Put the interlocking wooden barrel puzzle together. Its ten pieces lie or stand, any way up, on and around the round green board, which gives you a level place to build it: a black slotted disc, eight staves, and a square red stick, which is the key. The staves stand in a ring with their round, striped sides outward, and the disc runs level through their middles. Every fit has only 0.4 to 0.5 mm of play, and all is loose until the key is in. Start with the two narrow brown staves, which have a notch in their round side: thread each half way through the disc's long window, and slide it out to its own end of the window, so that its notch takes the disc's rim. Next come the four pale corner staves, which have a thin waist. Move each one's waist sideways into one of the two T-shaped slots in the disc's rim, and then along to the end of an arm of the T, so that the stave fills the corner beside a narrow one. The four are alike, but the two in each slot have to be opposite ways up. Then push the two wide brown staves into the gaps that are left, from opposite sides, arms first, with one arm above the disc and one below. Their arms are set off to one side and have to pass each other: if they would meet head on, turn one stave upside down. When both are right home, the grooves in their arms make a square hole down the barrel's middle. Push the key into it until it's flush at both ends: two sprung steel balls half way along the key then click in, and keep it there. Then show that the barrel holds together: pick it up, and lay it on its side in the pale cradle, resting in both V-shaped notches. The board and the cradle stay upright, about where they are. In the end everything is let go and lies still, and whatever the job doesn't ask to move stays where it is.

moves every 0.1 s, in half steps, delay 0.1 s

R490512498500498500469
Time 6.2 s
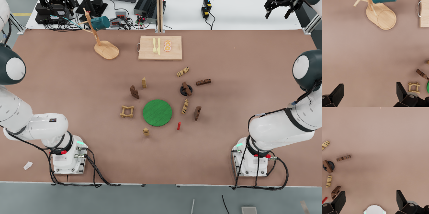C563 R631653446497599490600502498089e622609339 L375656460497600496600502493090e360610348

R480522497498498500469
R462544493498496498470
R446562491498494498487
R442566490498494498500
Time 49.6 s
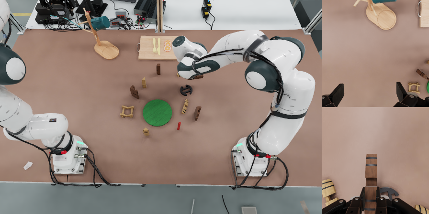C563 R542752434533594506517500402021e587623356 L375656460497600496600502493090e360610348

R384514505498514498490
R380520505498514498490
R378524505498512498490
R380528503500512500490
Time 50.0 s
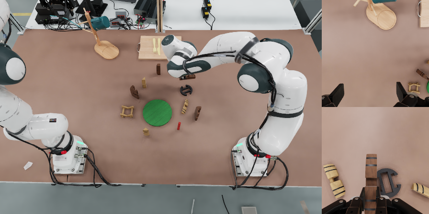C563 R529751433534594504513500401021e581628357 L375656460497600496600502493090e360610348

R380534501500512500490
R380538499500514500490
R384540499500514500490
R384546501498514500490
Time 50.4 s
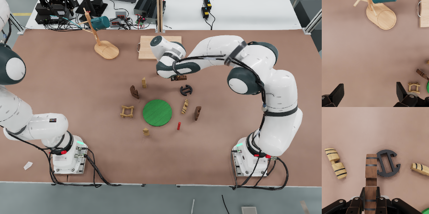C563 R516752432534594504510500400021e575634360 L375656460497600496600502493090e360610348

R384554501498514498490
R402552501498514498490
R408560502500514500490
R418562500500512500490
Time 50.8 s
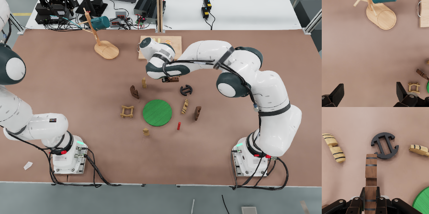C563 R504756431534594502506500400021e568643362 L375656460497600496600502493090e360610348

R434556500500512500490
R446556499500510500490
R456556499500508500490
R464552497498508500490
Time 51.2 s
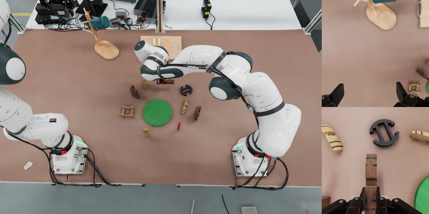C563 R498761431535594501503500400021e563651364 L375656460497600496600502493090e360610348

R470550497498508500490
R474546495498506500490e472548497
R476544495500506500490e474544495
R478542497
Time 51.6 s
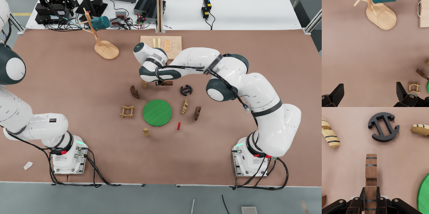C563 R496765431535594499501499400021e561655365 L375656460497600496600502493090e360610348

R478538499
R476538501
R478538503
R478536503
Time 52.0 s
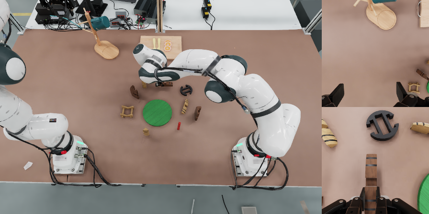C563 R496768431535593499501499400021e560656364 L375656460497600496600502493090e360610348

R478534503
R478530503
R476528503
R476526503
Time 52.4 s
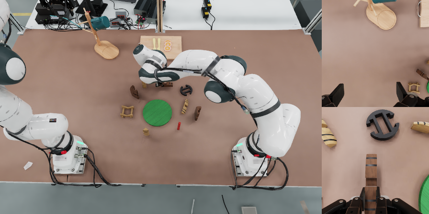C563 R496768431536593499501499400021e560657364 L375656460497600496600502493090e360610348

R476528501
R480526503
R484520502
R490510502
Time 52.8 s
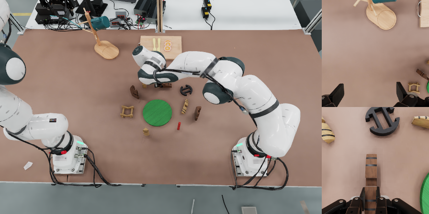C563 R494772431535594499500499400021e558660364 L375656460497600496600502493090e360610348

R496500502
R500492502
R504490500
R506492498
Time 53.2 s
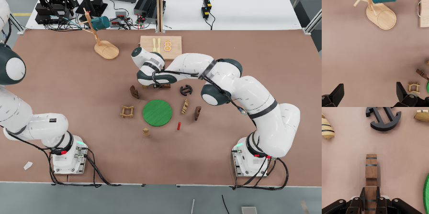C563 R492772431534594500500500400021e558662364 L375656460497600496600502493090e360610348

R508496496
R508496494
R508496494
R508496494
R508496494
R508496494
R506498494
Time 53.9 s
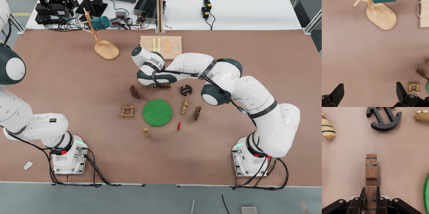C563 R493772431535594500500500400021e558661364 L375656460497600496600502493090e360610348

R506498496
R504500496
hold
hold
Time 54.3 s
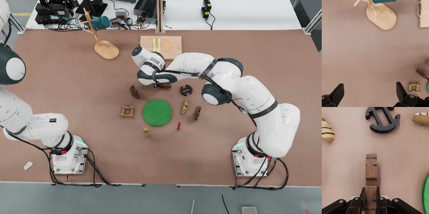C563 R494772431535594500499500400021e558661364 L375656460497600496600502493090e360610348

hold
R496502502
R496502502
R496504502
R496504502
R496508502
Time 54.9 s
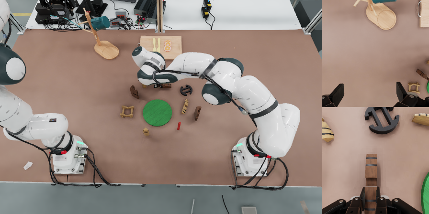C563 R494772431535594499499499400021e558660364 L375656460497600496600502493090e360610348

R496514502
R496518502
R498522504
R498522504
R496520504500500502490
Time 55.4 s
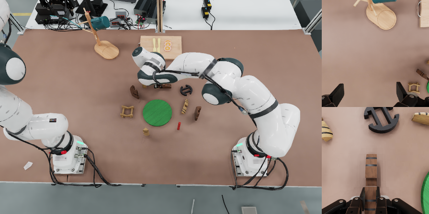C563 R494773430535594499499499400021e558660364 L375656460497600496600502493090e360610348

R496518504
R496514504e492514496
R496512504e490514496
R496510506
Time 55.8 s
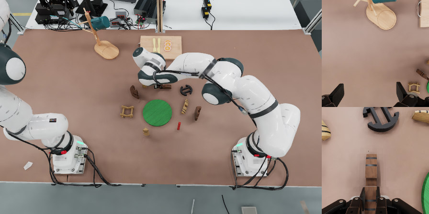C563 R494774430534594498498498400021e558661364 L375656460497600496600502493090e360610348

R498510508
R496510506
R496508504
R496504504
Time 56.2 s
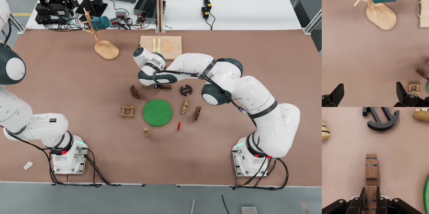C563 R494775430534594499498499400021e558661364 L375656460497600496600502493090e360610348

R496500504
R496498504
R496498506
R498498504
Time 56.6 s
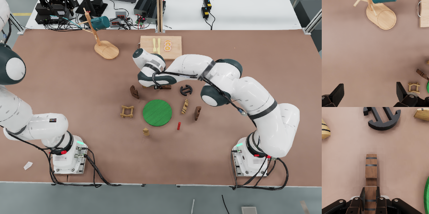C563 R494775430534594499499500400021e557661363 L375656460497600496600502493090e360610348

hold
hold
hold
hold
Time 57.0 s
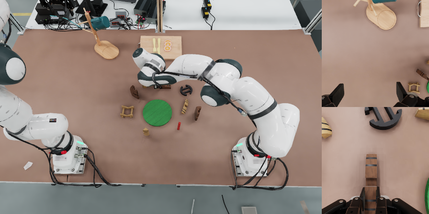C563 R493775431534594500499500400021e557662363 L375656460497600496600502493090e360610348

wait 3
R502500500
hold
R500502498
hold
R498502498498500500529
R498502498498500500529
R498502498498500500529
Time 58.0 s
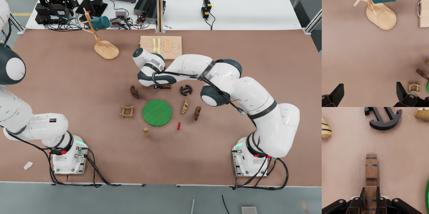C563 R494775431534594499499499400025e557662364 L375656460497600496600502493090e360610348

R498502498500500500520
R498502498500500500507
hold
hold
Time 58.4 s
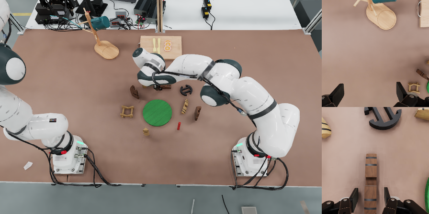C563 R493775431534594499499499400049e557662364 L375656460497600496600502493090e360610348

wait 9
R498492502
R496484502
R488464500
R482448500
R480442501
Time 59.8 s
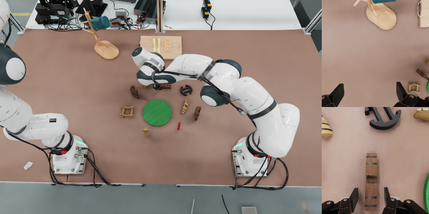C563 R492772431534594499499499400049e557663364 L375656460497600496600502493090e360610348

R482444498
R490460496500496498500
R500474494498494498500
R512484486494482496500
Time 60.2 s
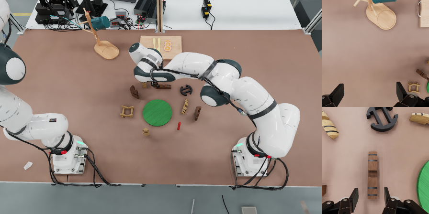C563 R489766431534594499499499400049e557663364 L375656460497600496600502493090e360610348

R521488479490472494500e499470480
R531488471486460494500e503458476
R539486463484454492500
R545482457482450490500
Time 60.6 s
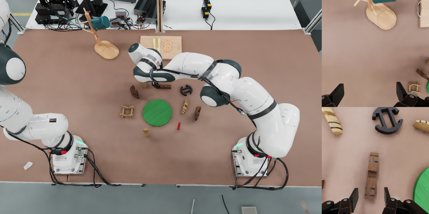C563 R490766429536593498516492402049e557661363 L375656460497600496600502493090e360610348

R549480455482448490500
R553478457482448490500
R557478457482448490500
R557480457482446490532
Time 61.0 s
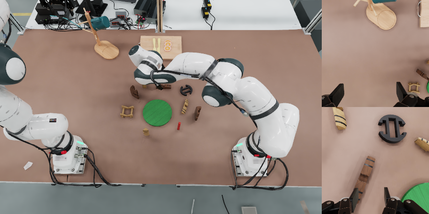C563 R494765425539592497536482409049e557657361 L375656460497600496600502493090e360610348

R557480457482446490532
R555482459482446490531
R555482459480446493518
R555482459480446493500
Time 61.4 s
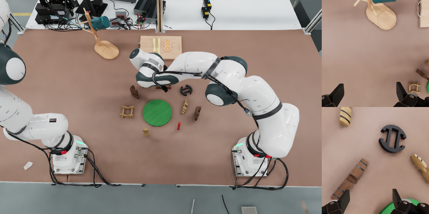C563 R499764418544590497559469426081e559652359 L375656460497600496600502493090e360610348

R555482461478448493500
R557482461478448493500
R557482463478448493500
R559482462476448493500
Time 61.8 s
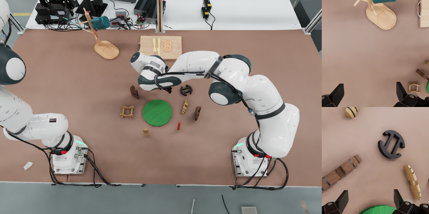C563 R503763414547588497573460444081e561648358 L375656460497600496600502493090e360610348

R559482460476448493500
R559482460476448493500
R559480460476448493500
R559480460476450493500
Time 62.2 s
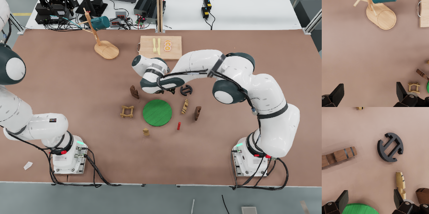C563 R508762409550587497582452470081e563644357 L375656460497600496600502493090e360610348

R561480460474450493500
R561480460474450491500
R561480462474450491500
R561482462474450493500
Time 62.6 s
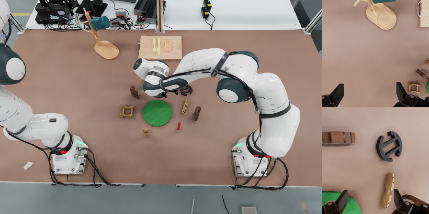C563 R513761404553585496585447497081e566640356 L375656460497600496600502493090e360610348

R559482462474450493500
R561482462474450493500
R561480462472450493500
R561480462472450493500
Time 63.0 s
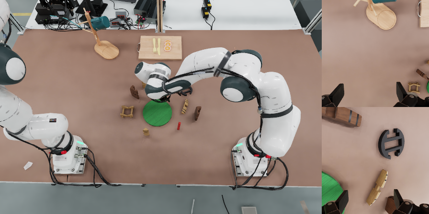C563 R518760398557582496580446528081e568637355 L375656460497600496600502493090e360610348

R561480464472450493500
R561482464472450493500
R561482464472450493500
R561482464470452493500
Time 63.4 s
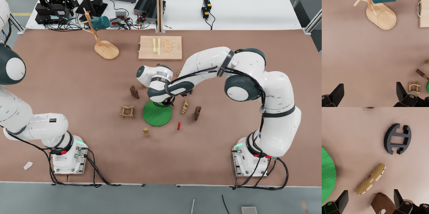C563 R522759393559580496570451551081e570635354 L375656460497600496600502493090e360610348

R561482464470452493500
R561482466470452493500
R561482466470452493500
R563482466470452493500
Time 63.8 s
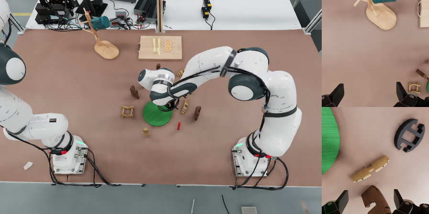C563 R528758388563578496553461576081e572632354 L375656460497600496600502493090e360610348

R561482466470452493500
R561482466470452493500
R561482468468454493500
R561482468468454493500
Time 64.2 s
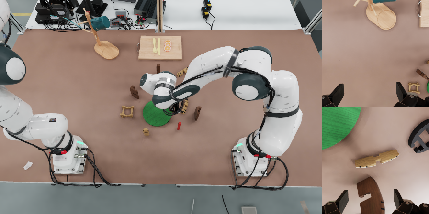C563 R532757382566575496534475591081e574630353 L375656460497600496600502493090e360610348

R559482472472458495500
R554484481478466495500
R550484483482470496500
R546486487486474496500
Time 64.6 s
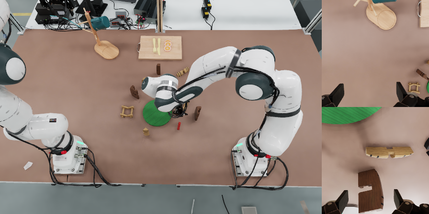C563 R536756378569573495518489598081e575629352 L375656460497600496600502493090e360610348

R544486489486476496500
R544486489488476496500
R540488493492480498500
R540488493492482498500
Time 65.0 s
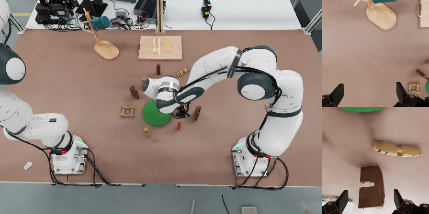C563 R538756376570572496509497600081e576628351 L375656460497600496600502493090e360610348

R540488493492480498500
R536488497494484498500
R534490499498488498500
R530490501502490498500
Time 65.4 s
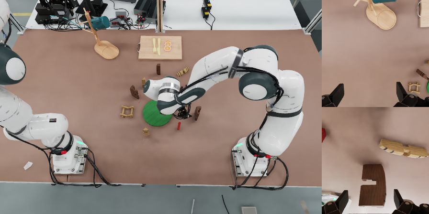C563 R540755375570571496505502600081e577627351 L375656460497600496600502493090e360610348

R528490503502492498500
R528490503502492500500
R528490503504492500500
R526492501504494500500
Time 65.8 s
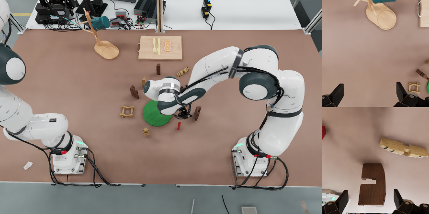C563 R540755375571571497503502600081e577627351 L375656460497600496600502493090e360610348

R520494499
R510500498
R502504500
R498506500
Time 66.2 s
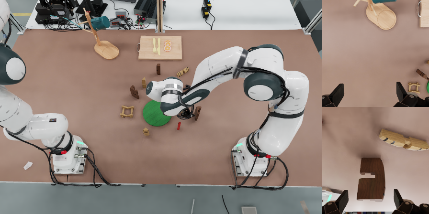C563 R544753375571571500501500600081e579624349 L375656460497600496600502493090e360610348

R496506502
R494504502
R494504502
R496504500
